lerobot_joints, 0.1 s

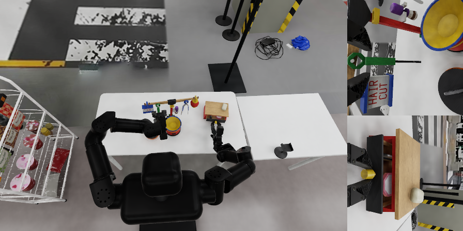R joints -48 -58 112 -77 -90 -43 -28, 562 -435 53, 92 -16 -35, -17 -99 0, 18. L joints -99 22 -116 -109 -43 19 -74, 564 24 276, 73 10 -68, -11 99 3, 38. Camera -103 -36 1395, 49 -3 -87, -5 -100 1
{"right_j1.pos": -48.1, "right_j2.pos": -57.8, "right_j3.pos": 112.1, "right_j4.pos": -76.5, "right_j5.pos": -90.2, "right_j6.pos": -42.5, "right_j7.pos": -28.1, "right_grip.pos": 21, "left_j1.pos": -99.3, "left_j2.pos": 21.7, "left_j3.pos": -116.3, "left_j4.pos": -109.0, "left_j5.pos": -43.4, "left_j6.pos": 19.5, "left_j7.pos": -74.0, "left_grip.pos": 45}

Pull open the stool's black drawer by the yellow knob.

{"right_j1.pos": -46.8, "right_j2.pos": -60.6, "right_j3.pos": 113.6, "right_j4.pos": -81.5, "right_j5.pos": -86.3, "right_j6.pos": -45.6, "right_j7.pos": -31.9, "right_grip.pos": 0, "left_j1.pos": -99.3, "left_j2.pos": 21.7, "left_j3.pos": -116.3, "left_j4.pos": -109.0, "left_j5.pos": -43.4, "left_j6.pos": 19.5, "left_j7.pos": -74.0, "left_grip.pos": 48}
